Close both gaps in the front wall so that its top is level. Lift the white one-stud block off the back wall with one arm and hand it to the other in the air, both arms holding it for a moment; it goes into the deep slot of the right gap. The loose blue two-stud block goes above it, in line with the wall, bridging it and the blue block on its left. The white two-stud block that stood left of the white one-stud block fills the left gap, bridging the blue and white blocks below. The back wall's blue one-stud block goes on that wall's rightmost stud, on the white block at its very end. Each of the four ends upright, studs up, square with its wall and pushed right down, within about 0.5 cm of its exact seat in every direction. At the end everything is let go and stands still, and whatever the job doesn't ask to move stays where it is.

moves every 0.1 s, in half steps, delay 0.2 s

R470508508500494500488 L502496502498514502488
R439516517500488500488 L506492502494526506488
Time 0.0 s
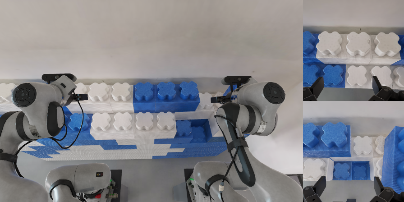C560 R593685357499589545600500502090e579639209 L411680357498586550600500504090e431640206

R398526529500480500489 L508488504492542508489
R368532537502476502500 L512482507488552507500
R348538544502474502500 L514476509486562509500
R341542546502472504500 L511472513483566511500
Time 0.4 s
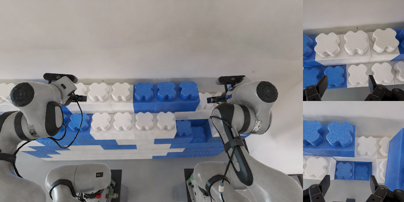C560 R586687359497589545600499509078e581638210 L411680357501587549600503492078e428640206

R337544548502472504500 L509472514483568513500
R337544548500470504500 L507472514481566515500
R337544548500472504500 L505474514481566515500
R337542548500472504500 L503474514483566517500
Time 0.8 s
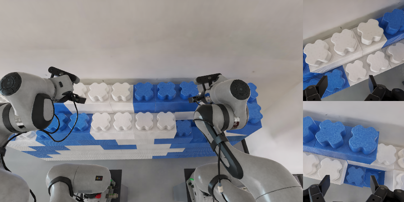C560 R563693365490589545597499524078e587631217 L414677357512590542591506460078e418636210

R337536552500472504500 L501474516483568517500
R335532554498472504500 L501474514483568517500
R333532555498470504500 L501472514483568517500
R331534555498470504500 L499472514483568517500
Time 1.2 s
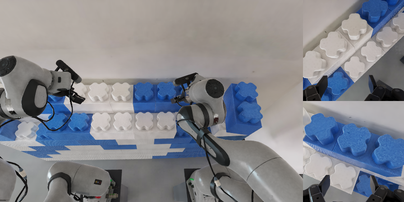C560 R540700371483589543592498538078e589622231 L416675358518593530572508431078e410631219

R329536557498470504500 L499472514483568517500
R329536557498468504500 L499472514483566517500
R329536557498468504500 L499472514485564517500
R329536557500468504500 L497472514485562517500
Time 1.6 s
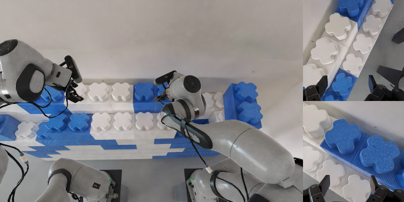C560 R517706377477589540586499551078e584614250 L418672358520596517543507410078e404626228

R331540557500468504500 L497474514487558515500
R331546557500470502500 L495476512487552513500
R343556556500476502500 L491482510489536511500
R353564557502480502500 L490486507494520508500
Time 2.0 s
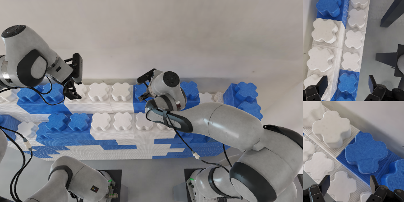C560 R494712383471589536577500564078e575612270 L420669359518598506513503401078e401622237

R381562552502486500500 L488488505496510506500
R404558545502492500500 L488490503498506506500
R436536533 L488490501498504504500
R461512522 L488492501498504504500
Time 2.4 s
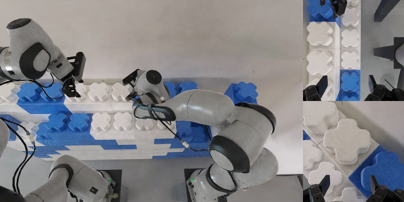C560 R475722389467589532570500571078e566615288 L420668360516599501502501400078e401621242

R479496513 L492494502
R490486507 L496496502
R494486506
R494488504
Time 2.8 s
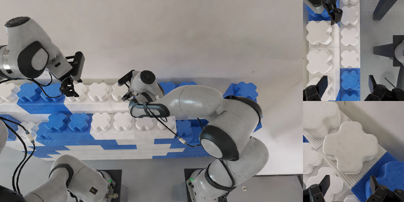C560 R469727392467589531569501572078e562618295 L419667360515599501501501400078e401621243

R496490502
R498492502
R502496500
R504498500
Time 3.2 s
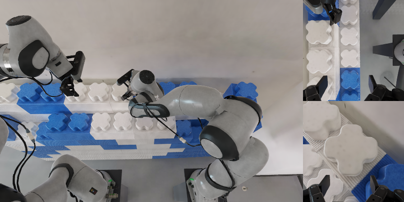C560 R468726392466589532569500572078e562618295 L419667361514599500501500400078e401620244

R504498500
R504498500
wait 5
R502502498
R502502498
R496522504
R488542509
R479558513
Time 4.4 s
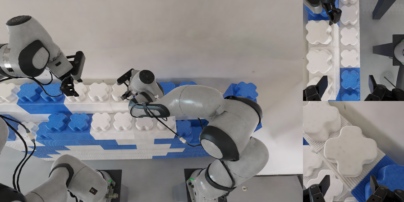C560 R468725393466588533569499572078e562618295 L419667361514599500501500400078e401620244

R473566517
R471566521
R473552523
R473540525
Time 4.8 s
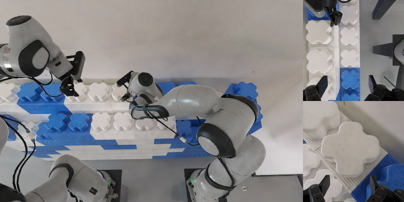C560 R467731393468589533569499572078e560619298 L419667361514599500501500400078e401620244

R475530525
R475526523
R475526521
R477528519
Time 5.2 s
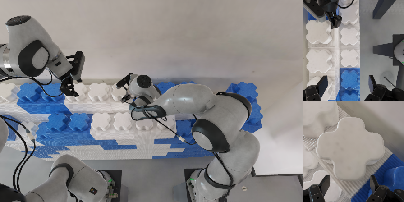C560 R466736394468589533569499572078e558622302 L419667361514599500501500400078e401620244

R477528519
R479526519
R481522519
R483516517
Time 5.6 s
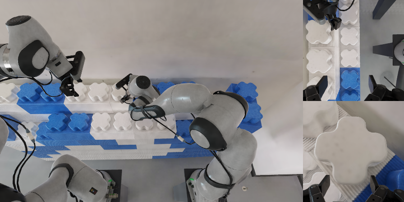C560 R464738395467589533569499572078e556623303 L419667361514599500501500400078e401620244

R483512515
R485510513
R485510513
R485512513
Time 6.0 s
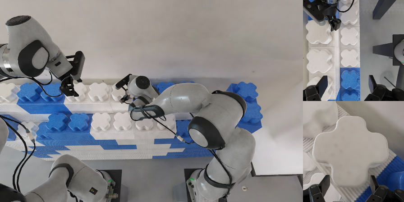C560 R464739395467589533569499572078e556624304 L419667360514599500501500400078e401620243

R487512513
R489510509
R494506506
hold
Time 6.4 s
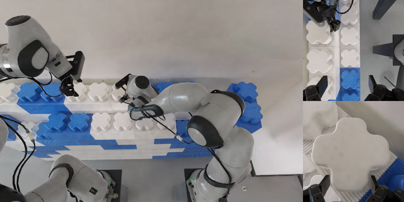C560 R463740396467589533569499572078e555625306 L419667360514599500501500400078e401620243

hold
R502494498
R504496496
R504496496
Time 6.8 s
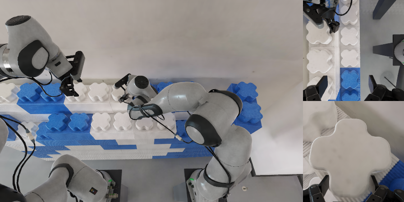C560 R462741397466588533569500572078e554626307 L419667360514599500500500400078e401620243

R504496496
R504496496
R504496496
R504496496
R504496496
R504498496
R504500496
R504502494
R504502494498500500460
R504502494498500500460
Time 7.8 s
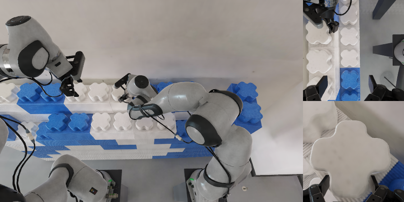C560 R461740398466588533569500572078e554625307 L419667360514599500500500400078e401620243

R504502494498500500460
R504502496498500500460
R504502496498500500460
R502502496498500500460
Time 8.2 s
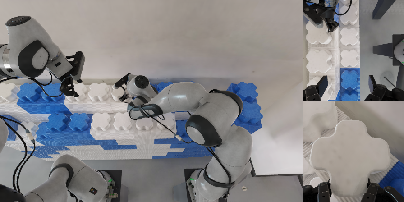C560 R462741397466588533569500572057e554625307 L419667360514599500500500400078e401620243

R502502498498500500460
hold
hold
hold
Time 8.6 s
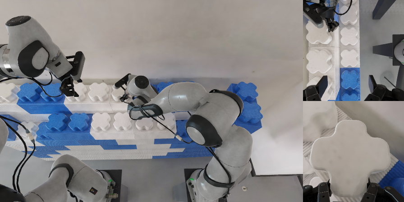C560 R462741397466588533569500572057e554625307 L419667360514599500500500400078e401620243

hold
R500478498
R500456498
R500428498
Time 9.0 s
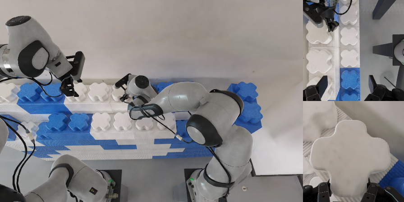C560 R462741397466588533569500572057e555625306 L419667360514599500500500400078e401620243

R498408502
R498384502
R496370504
R494350506
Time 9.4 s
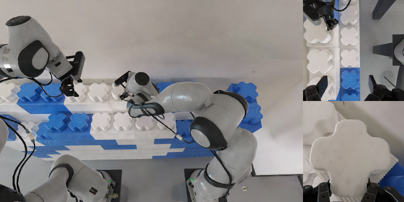C560 R463733396467589532570500572057e557622303 L419667360514599500500500400078e401620243

R491336510
R491326514
R491324518
R493324516
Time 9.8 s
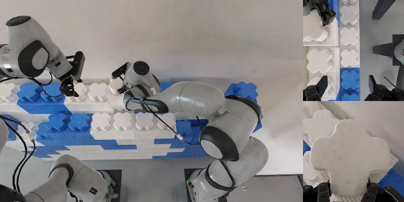C560 R463713395468589531570500572057e562618294 L419667360514599500500500400078e401620243

R495326514504496504490
R521364485504476504490 L530500502
R544400458502458506490 L558500501
R572450434502446504490 L606500501
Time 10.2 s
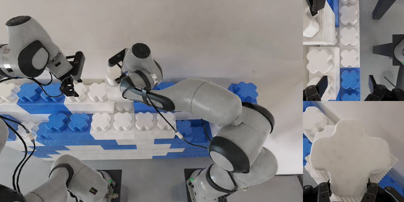C560 R464688393467589531568500573057e567614286 L419667360514599500500500400078e401620243

R592484421504442502490 L642502503
R605506409506440502490 L666502505
R609512403506438504490 L676504507
R605510405506440504490 L674506511
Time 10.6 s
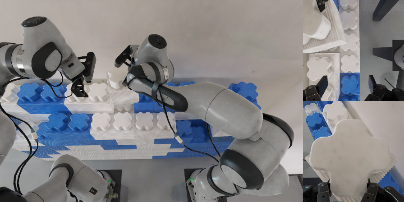C560 R472681384460589520549502587057e572612277 L430667360513599501500501400078e402620243

R597504407506442506490 L669506515
R578498422506450506490 L649506518
R561496435506458508490 L629506519
R534490464506474508490 L585500520
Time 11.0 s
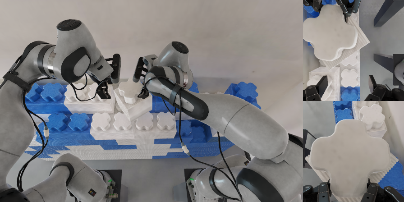C560 R490685367456590504514503599057e581612262 L458667358513599502500502400078e405618246

R511488489506486506490 L549494521
R496484504506496506490 L525490521
R489484511504498506490 L517490519
R489482515504500506490 L515490517496498496500
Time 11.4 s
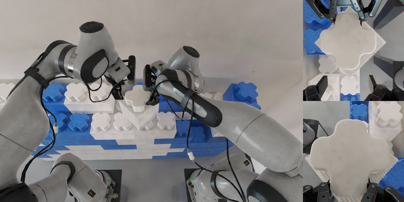C560 R498686359455589498499502600057e586613256 L469669358512599502500502400078e409616250

R491482518504500506490 L513494515
R491482518504500506490 L509500512
R491484518504502504490 L506502506
R491486514
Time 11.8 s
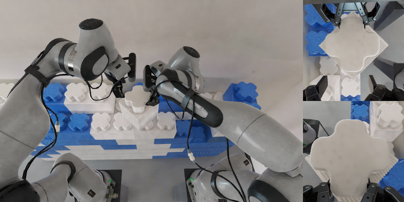C560 R497686358455589498498502600057e587613256 L471667360514599502501502400078e410615252

R493492510 L500500496
R496498506 L496498492
R498502504 L496496492
R498504504 L496498494
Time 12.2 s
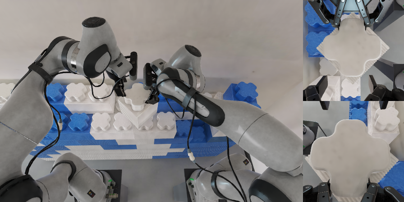C560 R497684360453588500499500600057e587613256 L472668361514599500501500400078e411615254

R498504502 L496498494
R498504502 L496500494
R498504502 L496500496
R498504502 L498500496
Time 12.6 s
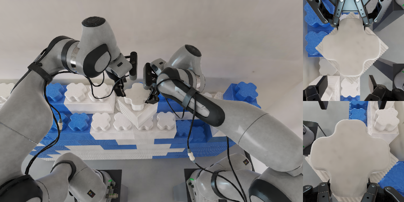C560 R497684360453588500499500600057e587613256 L472667361514599500501500400078e411615254

R498502502 L498500496
L498500496
L498500496
L498500496
L498502496
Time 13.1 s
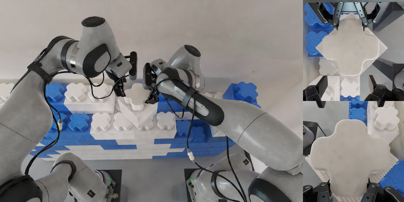C560 R496684360453588499499500600057e587613257 L472667361514599500501500400078e411615254

L498504498
L500506498
L500504498
hold
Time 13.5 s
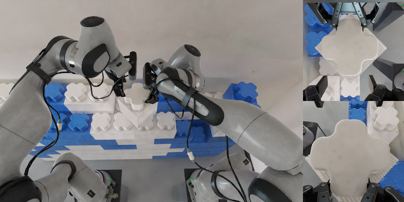C560 R496684361453588499499500600057e587613257 L471667360514599500501500400078e410615253

hold
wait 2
L508522504
L514542505
L518560505
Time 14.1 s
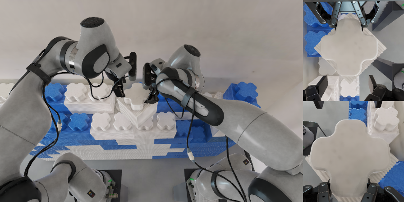C560 R496684360453588499499500600057e587613257 L471667360514599500501500400078e410615253

L518562505
L516556503
L514540503
L512530503
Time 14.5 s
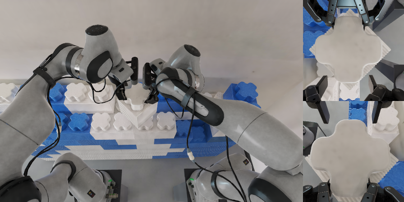C560 R496684360453588499499500600057e587613257 L473675360514599500501499400078e410615253

L512524505
L510520505
L510520505
L510518503
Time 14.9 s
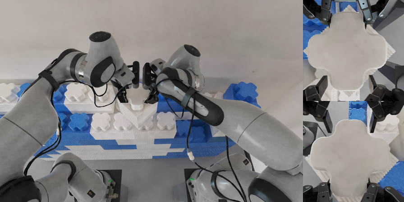C560 R496684360453588499499500600057e587613257 L473681360514599499501499400078e410615253

L510518503
L510516505
L510510505
L508504504
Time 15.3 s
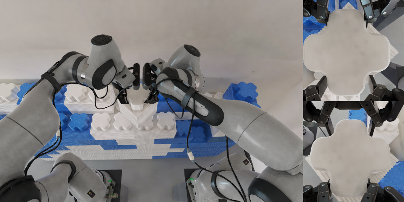C560 R496684360453588499499500600057e587613257 L474684360514599499501499400078e410615253

L508500504
L508498504
L508498504
L508498504
L506498504
L504500502
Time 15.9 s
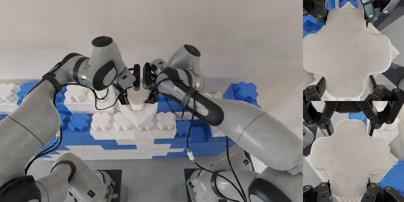C560 R496684360453588500499500600057e587613257 L474685360514599500501500400078e410615253

hold
hold
hold
hold
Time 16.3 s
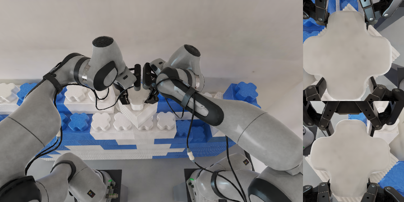C560 R496684360453588500499500600057e587613257 L475684360514599500501500400078e410615253

L500502502500502500460
L500502502500502500460
L500500502500502500460
L498500502500502500460
L498500502498502500460
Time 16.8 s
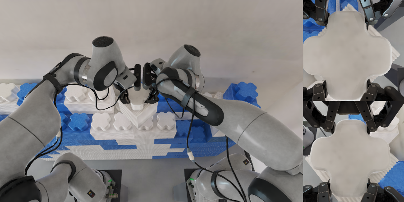C560 R496684360453588500499500600057e587613257 L475684360514599501501500400060e410615253

L498500502498502500460
L498500502498502500460
hold
hold
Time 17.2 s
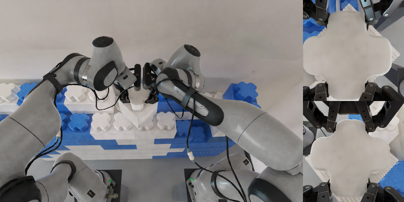C560 R496684360453588500499500600057e587613257 L475684360514599501501500400057e410615253

hold
hold
hold
hold
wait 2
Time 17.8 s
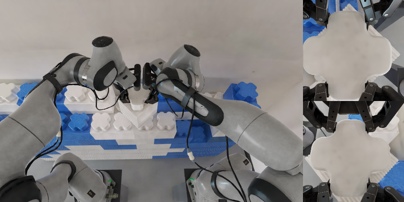C560 R496684360453588500500500600057e587613257 L475684360515599500500500400057e410615253

hold
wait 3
R500500500502498500521
R500500500502498500521
R500500500502498500521
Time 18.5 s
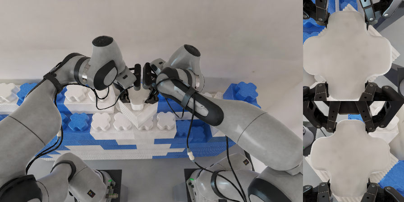C560 R496684361453588500500501600057e587613257 L475684361515599500500500400057e411615253

R500500500500498500516
L504498504
L506496502
L506496502
